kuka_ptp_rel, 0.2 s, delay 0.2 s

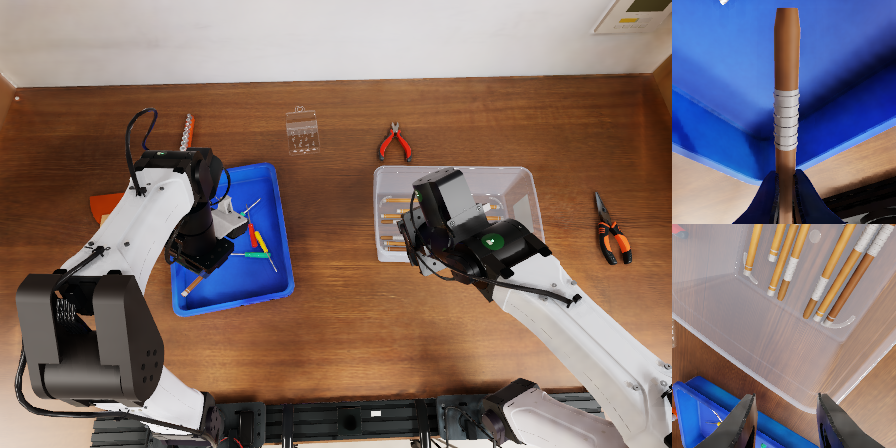R joints 26 77 56 -40 1 94, 299 -108 152, 43 20 -88, -82 -31 -47, 30. L joints -4 103 76 -79 -7 29, 256 256 97, -30 14 -94, -54 -84 5, 8. Camera 67 30 794, 37 -2 -93, -3 -100 1

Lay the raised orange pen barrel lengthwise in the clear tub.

R: PTP_REL {A1 4.83, A2 -1.34, A3 -2.70, A4 5.33, A5 2.05, A6 -0.65}
R: GRIP(37.6)
L: PTP_REL {A1 -2.33, A2 0.11, A3 2.12, A4 -0.67, A5 4.80, A6 0.68}
L: GRIP(0.0)
